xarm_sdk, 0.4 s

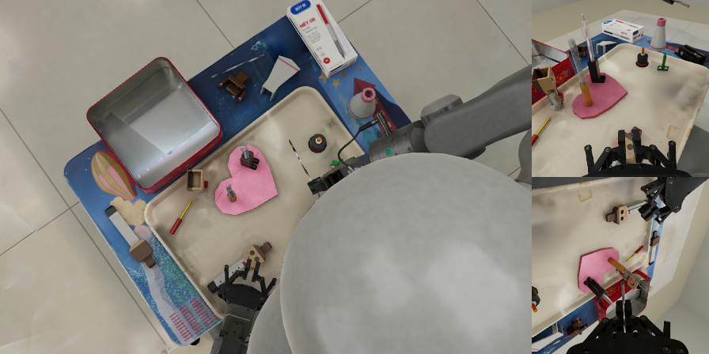R 186 -84 185, 23 63 -74, -4 77 64, 1. L 141 79 73, 59 -73 -34, -78 -63 0, 9. Camera 107 74 1241, 13 -9 -99, -59 -81 0
right.set_servo_cartesian([185.6, -84.1, 185.4, 139.5, 12.0, 173.2])
right.set_gripper_position(14)
left.set_servo_cartesian([141.2, 78.7, 72.6, -179.7, -69.8, -51.3])
left.set_gripper_position(106)

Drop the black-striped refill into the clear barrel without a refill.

right.set_servo_cartesian([188.2, -81.6, 212.5, 131.1, 1.7, 161.0])
right.set_gripper_position(0)
left.set_servo_cartesian([141.2, 78.9, 72.5, -179.7, -69.8, -51.3])
left.set_gripper_position(99)
